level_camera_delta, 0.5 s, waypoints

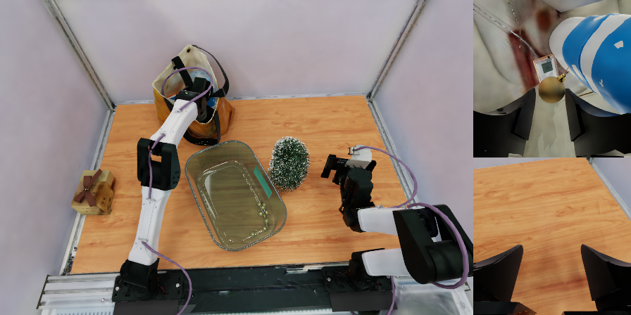R 344 788 488, 18 23 96, 98 1 -18, 88. L -130 820 701, -10 87 48, 51 -37 77, 44. Camera 872, -1 83 55, 100 2 0

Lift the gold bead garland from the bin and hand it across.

R500500500 L504361489524534504499
